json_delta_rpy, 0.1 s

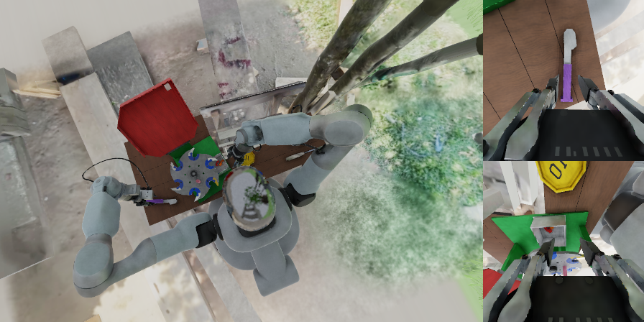R 243 2 562, -12 39 -91, -99 -15 6, 47. L 219 448 485, -26 -21 -94, -92 34 18, 36. Camera 51 23 1626, 17 -7 -98, -37 -93 0

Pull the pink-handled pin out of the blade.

{"right": {"position": {"x": 0.1, "y": 15.0, "z": 5.7}, "rotation": {"roll": 1.9, "pitch": -0.1, "yaw": 0.2}, "grip": 0.52}}
